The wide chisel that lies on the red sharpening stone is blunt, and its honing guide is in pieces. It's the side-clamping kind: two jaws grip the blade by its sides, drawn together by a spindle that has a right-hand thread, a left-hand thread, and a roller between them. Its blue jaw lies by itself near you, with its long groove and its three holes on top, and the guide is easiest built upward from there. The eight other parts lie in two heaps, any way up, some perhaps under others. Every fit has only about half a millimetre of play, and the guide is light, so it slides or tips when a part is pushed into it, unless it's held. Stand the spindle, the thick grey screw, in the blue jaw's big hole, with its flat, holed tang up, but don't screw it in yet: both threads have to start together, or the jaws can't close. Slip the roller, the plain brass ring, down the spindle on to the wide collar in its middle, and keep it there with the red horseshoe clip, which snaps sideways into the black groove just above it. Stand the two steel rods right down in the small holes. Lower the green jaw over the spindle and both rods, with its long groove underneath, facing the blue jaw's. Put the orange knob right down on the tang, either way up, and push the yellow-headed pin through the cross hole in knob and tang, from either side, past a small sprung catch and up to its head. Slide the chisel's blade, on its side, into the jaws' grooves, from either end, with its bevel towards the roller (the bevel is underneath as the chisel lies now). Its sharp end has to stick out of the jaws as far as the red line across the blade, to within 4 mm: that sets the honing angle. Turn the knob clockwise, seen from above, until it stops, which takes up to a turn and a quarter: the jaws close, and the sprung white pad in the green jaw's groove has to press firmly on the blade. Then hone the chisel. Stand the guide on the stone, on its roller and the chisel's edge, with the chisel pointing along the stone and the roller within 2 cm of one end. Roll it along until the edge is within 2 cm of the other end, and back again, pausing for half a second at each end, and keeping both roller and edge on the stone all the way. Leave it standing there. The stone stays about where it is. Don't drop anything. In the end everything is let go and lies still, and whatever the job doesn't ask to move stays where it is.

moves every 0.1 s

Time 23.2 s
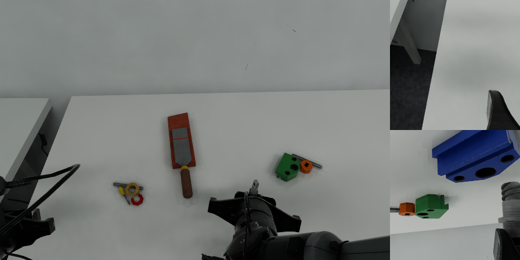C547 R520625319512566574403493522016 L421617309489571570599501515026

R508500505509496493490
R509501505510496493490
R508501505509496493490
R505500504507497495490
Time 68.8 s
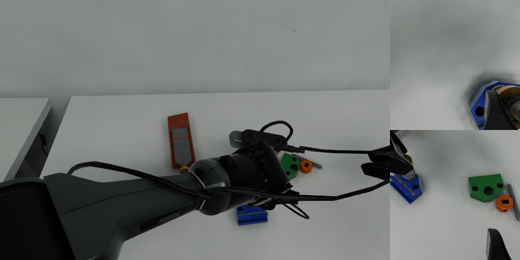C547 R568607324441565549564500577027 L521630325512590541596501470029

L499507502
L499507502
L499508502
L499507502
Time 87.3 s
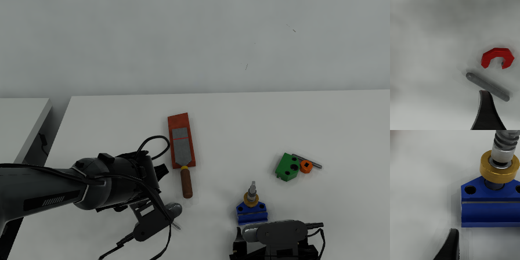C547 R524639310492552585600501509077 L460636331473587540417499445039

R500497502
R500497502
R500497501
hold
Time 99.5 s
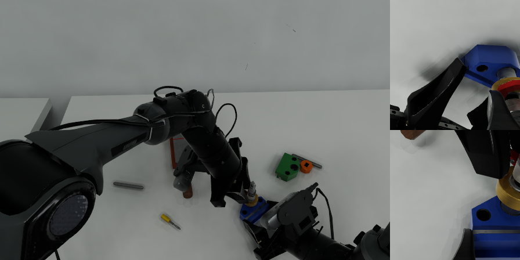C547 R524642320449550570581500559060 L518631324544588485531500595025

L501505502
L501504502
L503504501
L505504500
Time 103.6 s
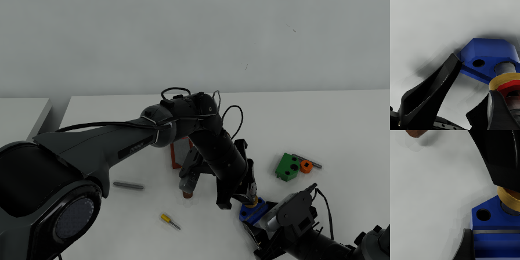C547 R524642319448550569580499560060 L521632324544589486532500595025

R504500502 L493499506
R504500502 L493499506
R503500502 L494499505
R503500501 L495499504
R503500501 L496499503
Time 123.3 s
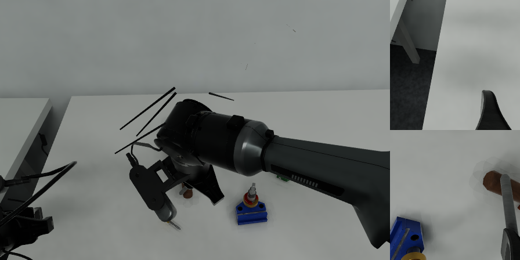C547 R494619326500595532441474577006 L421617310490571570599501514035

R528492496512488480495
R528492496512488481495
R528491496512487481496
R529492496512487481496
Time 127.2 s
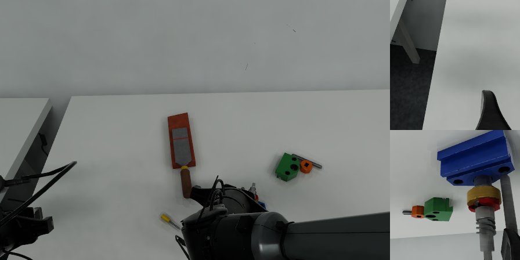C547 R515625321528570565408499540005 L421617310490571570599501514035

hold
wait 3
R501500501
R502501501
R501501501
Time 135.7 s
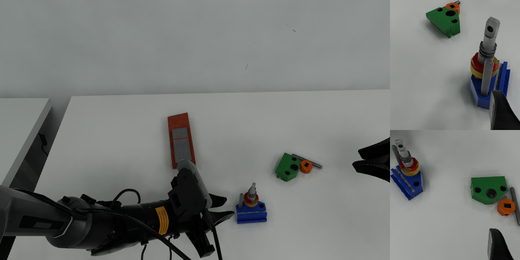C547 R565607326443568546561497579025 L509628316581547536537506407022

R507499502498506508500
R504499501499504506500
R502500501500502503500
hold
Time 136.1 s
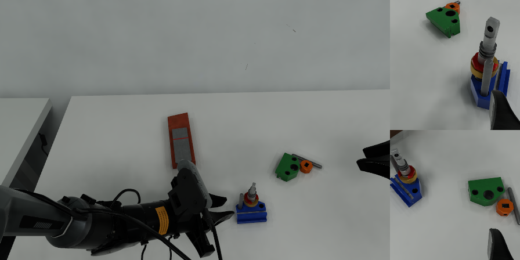C547 R567607326441565548564501577025 L509628316581547536537506407022

hold
hold
hold
L500501501504499507500
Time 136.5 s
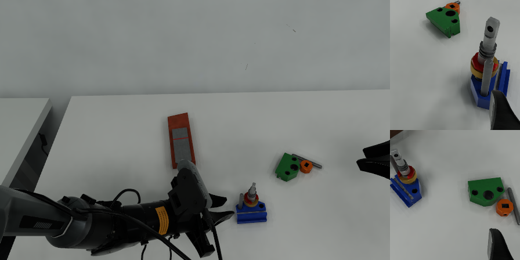C547 R567607326441565548564501577025 L509628316581547535537507407022

L499502501509498514500
L498503503511498520500
L496503506512497523500
L495503506509498524500
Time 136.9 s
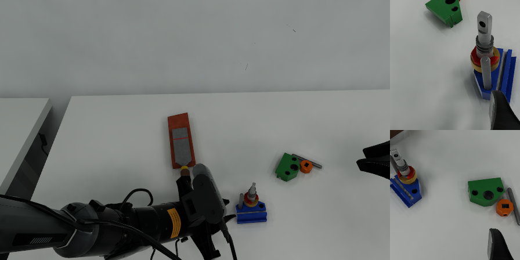C547 R567607326441565548564501577025 L510629316570558541533524409022

L494504505507498525500
L494504503503499525500
L494504502500499526500
L494505501496500525500
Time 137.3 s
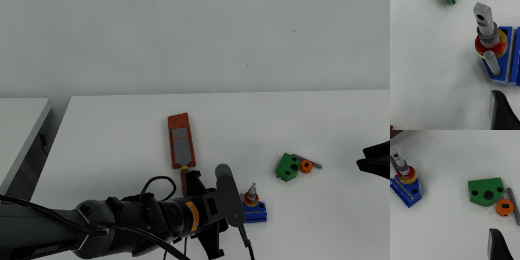C547 R567607326441565548564501577025 L509630317552573544524536410022

L494505500492501524500
L493506499487502522500
L493509497482502520500
L494510493478503516500
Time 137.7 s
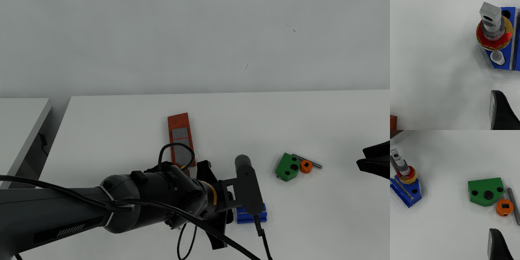C547 R567607326441565548564501577025 L509631319534588533514530406022

L493509493476504513500
L494508493474506509500
L495506493473507506500
L496504493481505503500
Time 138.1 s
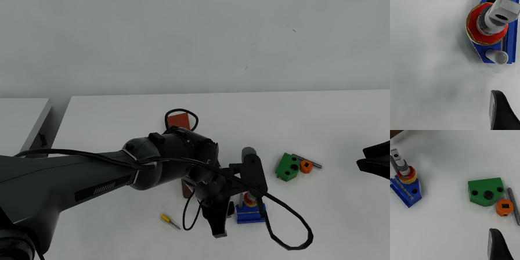C547 R567607326441565548564501577025 L508634318526596509507507400022

L497502492489503501500
L497501494494501501500
L498500495497501500500
L498500496
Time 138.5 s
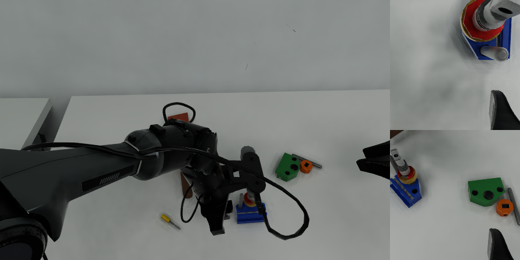C547 R567607326441565548564501577025 L508634318525597504505502400022

L498500496
L498500496
L498500497
L498500498
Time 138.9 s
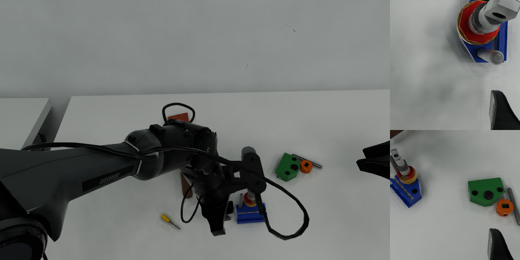C547 R567607326441565548564501577025 L508634317526597503505501400022

L498500499
hold
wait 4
R491507498498495494500 L487500501500508501500
R483513495496490487500 L473502502500516502500
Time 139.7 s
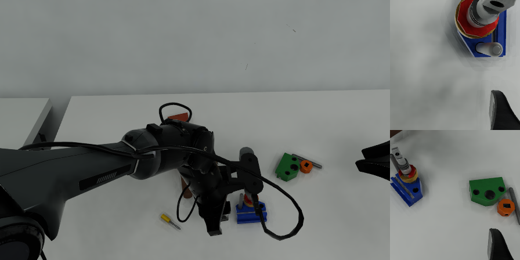C547 R565608325441566546562501579025 L506634317526597501501501400022

R477518494495487482500 L462503503500522503500
R478519496495487480500 L459503503501524503500
R479518498496487479500 L460503503501525503500
R480518498496487479500 L460503502501526504500
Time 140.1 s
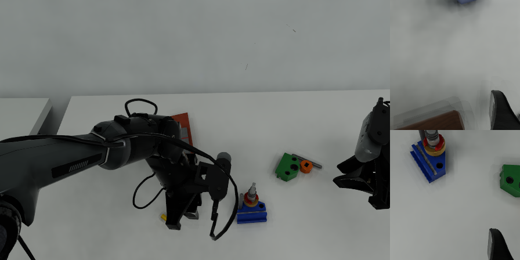C547 R557615322449580531548497588025 L492635319522597496475501403022

R479517499496486479500 L460503502501526504500
R479517499497486480500 L459503502501526504500
R479517499497486480500 L458503502501526504500
R479517499497487480500 L457504503501527504500
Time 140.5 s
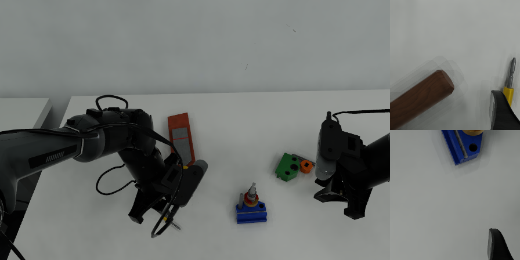C547 R549622319463592515530496595025 L480635320518598491450501413022

R478516500497487480500 L470503501501519503500
R478515501498486480500 L483502500500511502500
R479513500498487482500 L493501499500504502500
R481511500498489484500 L497501498500502502500
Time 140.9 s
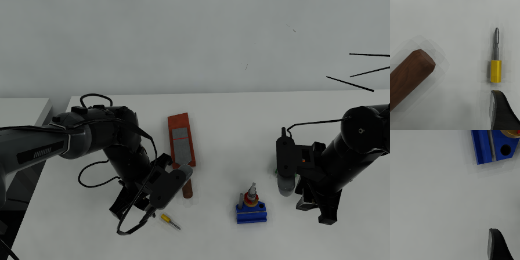C547 R542628318481598506515496599025 L474635321516598490441501420022

R484509500498491487500 L498501499
R490504503500494491500 L497501499
R492502503501495493500 L498501499
R492502503501495494500
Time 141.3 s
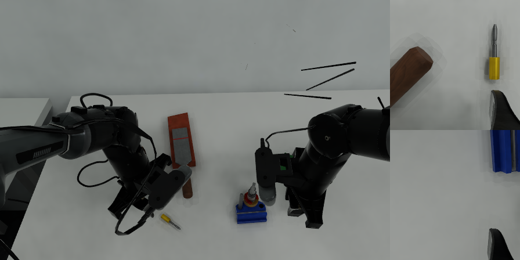C547 R539631317491600502507499600025 L473635321515598490440501420022

R490502503501495494500
R490502503501495494500
R491501504501495494500
R491501504501495495500
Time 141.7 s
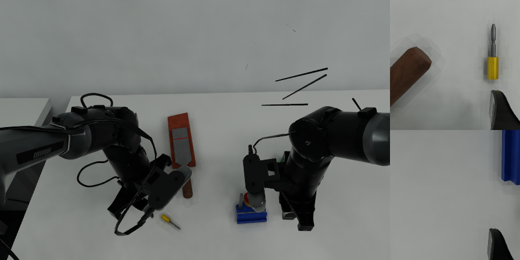C547 R536633316498600499503501600025 L473636320514598490439501420022

R492500504501495496500
R494499504502497497500
R496498504502498499500
R497497505
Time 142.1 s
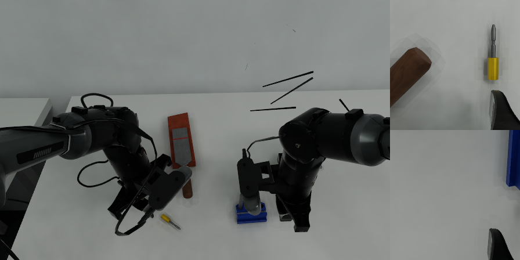C547 R536633316500600498500502600025 L473636320514598490440501420022

R497496505
R496496505
R496496505
R497497504
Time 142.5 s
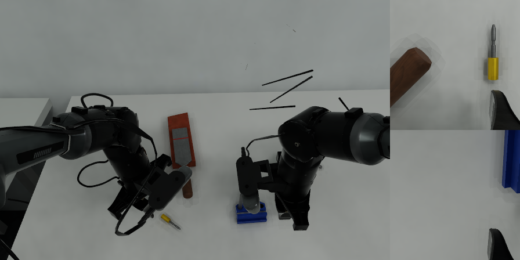C547 R535633316500600499499501600025 L473636320514598490440501420022

R498498503
R499499502
hold
hold
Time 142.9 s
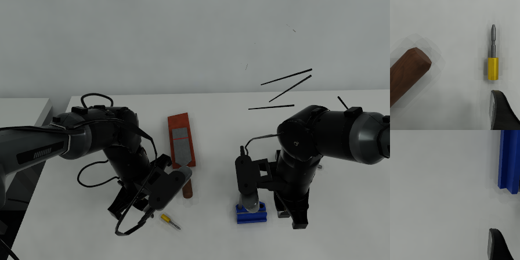C547 R535632317500600500499500600025 L473636320514598490440501420022

hold
R508494503503505506500 L513498498499493498500
R515488505505510513500 L525496497499485496500
R522483506506513517500 L534495496499479495500
R523480508507515520500 L538493497500476493500
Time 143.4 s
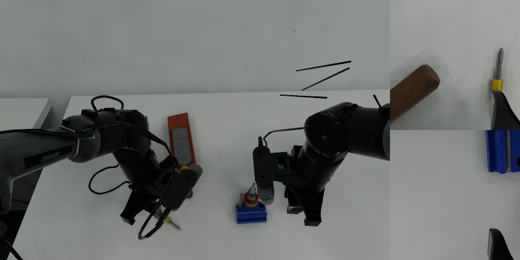C547 R540629318490599504509497600025 L480635318517598490451499413022

R523479507507514520500 L538492499501475493492
R523479506507514520500 L538491499501474493492
R523479507508514520500 L538491499500474493500
R523479507508515520500 L538491499500474493500
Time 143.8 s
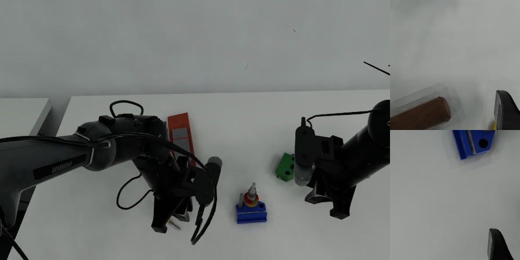C547 R548623320470594514526494596025 L491634316523597494476500403015

R523478507508515520500 L537490500501475492500
R523478506507514520500 L537490501501475492500
R523478506507514520500 L537490501501475493500
R523478506507514520500 L538490500500474493500
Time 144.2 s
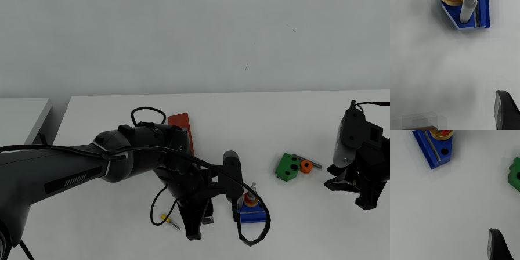C547 R556617323455585528544493590025 L501632314529596500502499400015

R514484502505509514500 L528491502501482494500
R512486502505508513500 L525491505502484494500
R512487501504508512500 L523491507503486495500
R514486501504509512500 L524491507503485495500
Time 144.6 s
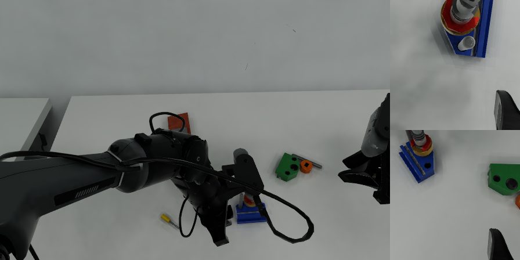C547 R561613325448577537553496585025 L508631312532595504520498402015

R509489500504506509500 L519492507503489496500
R507490500504505508500 L512494508503494497500
R506491500503505508500 L508495508503497498500
R507491500503505508500 L506496509503499498500
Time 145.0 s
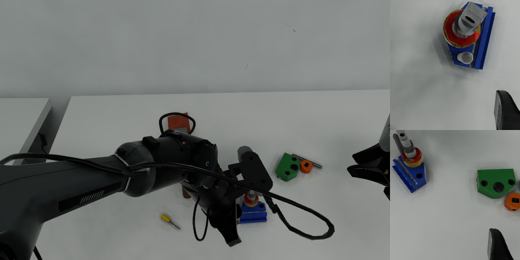C547 R564610326444571542558498581025 L511630312532594507527498404015

R506491500503505507500 L506496508503499498500
R506491500503504507500 L506496508503500498500
R506491500502504507500 L506497508503500498500
R505492499502504506500 L505497507503500498500
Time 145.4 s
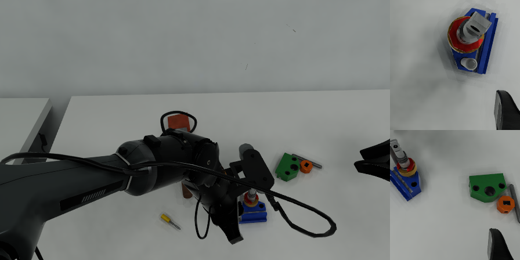C547 R567608326442567546562500578025 L512630313533594509527499404015

R502495499502503505500 L503498504
R501497498501502503500 L501499502
R500497498
R499497498
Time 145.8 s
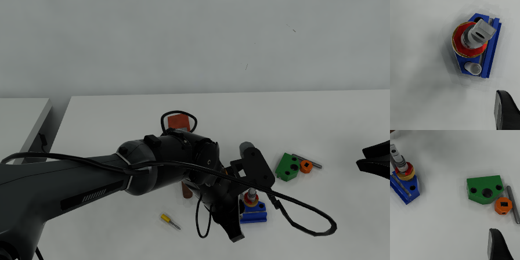C547 R567608327441566547563500578025 L512629314534594510527500404015

R499498498
R499498498
R500498498
R500498498
hold
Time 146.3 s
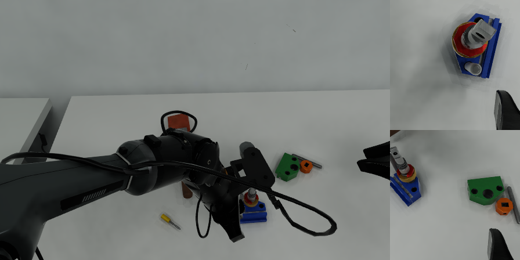C547 R567607326441565548564501577025 L512629314534594510527500404015

hold
hold
hold
R500512509497499494500
R501525518492498488500
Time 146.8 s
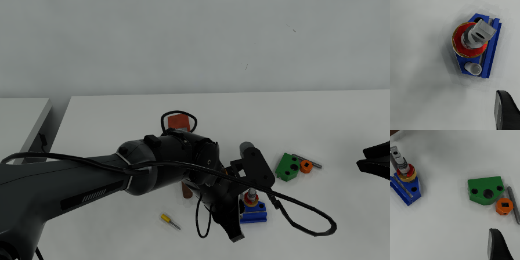C547 R567608327442567547563501578025 L512629314534594510527500404015

R502523518493498489500
R505528522492499487500
R505531525491498485500
R504524521493499487500
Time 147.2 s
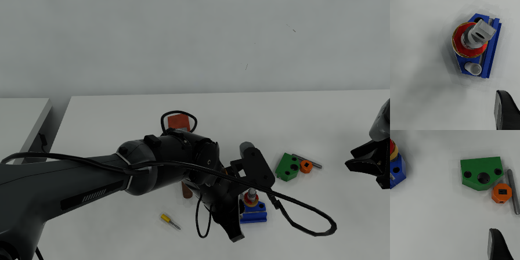C547 R567617333450578538561500579025 L512629314534594510527500404015

R504527522492499486489
R504530525491498485489
R504524521493498488494
R504524520493498487500
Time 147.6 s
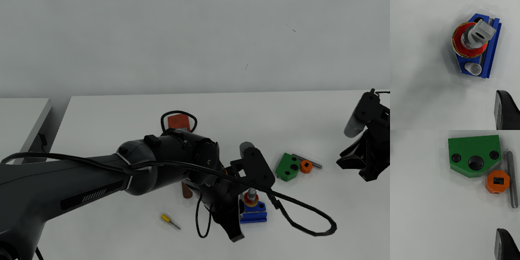C547 R568625338459587529559501581015 L512629314534594510527500404015

R503523519493498487500
R503524521493499488500
R502517515496499491500
R502514513497499493500
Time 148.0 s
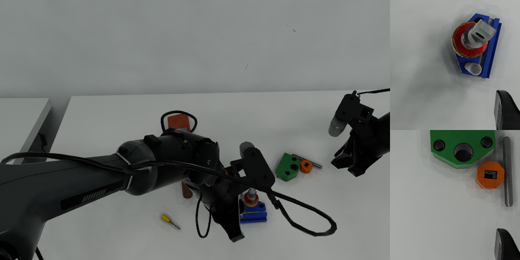C547 R568631342468592522558501582015 L512629314534594510527500404015

R502512512497499493500
R501513513497499493500
R501512511497499493500
R500510510498498494500
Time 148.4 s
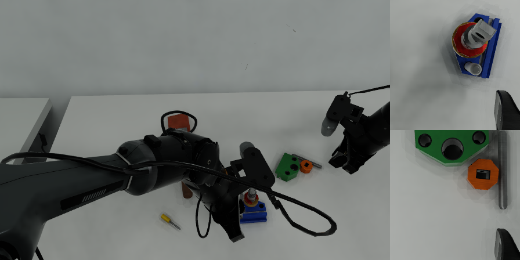C547 R569634345474595518557500582015 L512629314534594510527500404015

R500509509498498495500
R500509509498499495500
R500509509498499495500
R500507508499499496500
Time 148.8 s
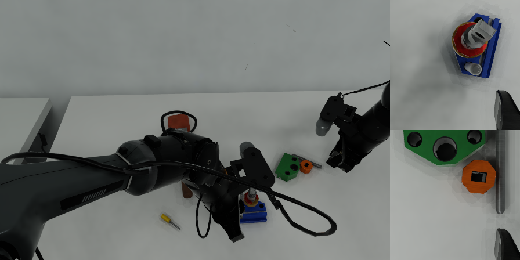C547 R569637347477596515557501582015 L512629314534594510527500404015

R500505506500499497500
R500503505
R500502505
R499502504
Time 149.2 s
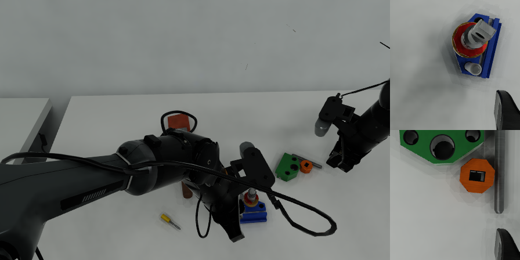C547 R569637347478596514556501583015 L512629314534594510527500404015

R499502505
R499502504
R500501503
hold
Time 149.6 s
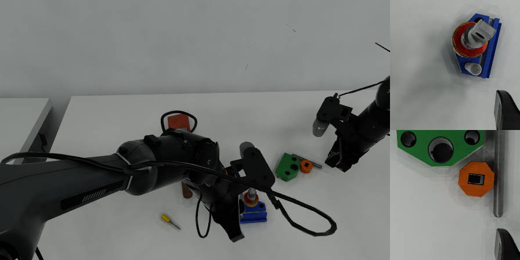C547 R569638348479597514556500583015 L512629314534594510527500404015

hold
hold
R496505502
R492509504
R490511505
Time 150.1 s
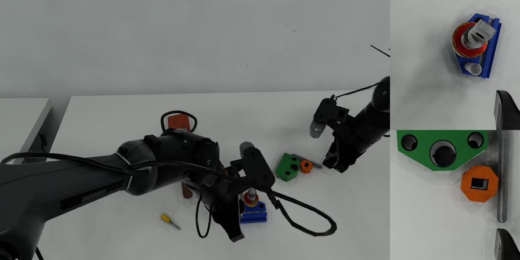C547 R567639348479597513556501583015 L512629314534594510527500404015

R491510507
R493508507
R496505505
R498505504
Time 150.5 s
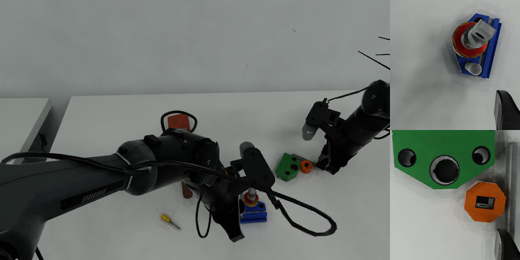C547 R565642349479597513555501583015 L512629314534594510527500404015

R499506503
R499508503
R498508503
R498505502
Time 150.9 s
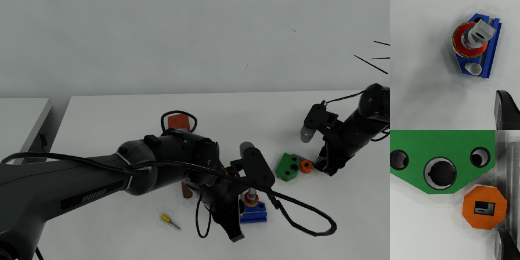C547 R565644350479597513556500583015 L512629314534594510527500404015

R499502501
R499501501
hold
R499500501501501501486
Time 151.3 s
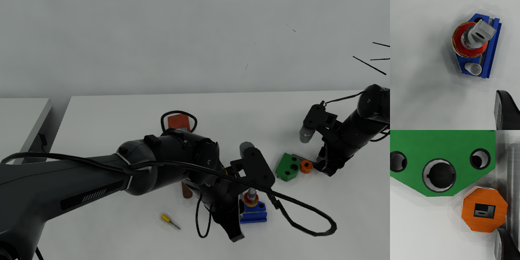C547 R565645350479597514556500583011 L512629314534594510527500404015

R499501501501501501486
R500501500500501501494
R500501499500500500494
R500501498500500500494
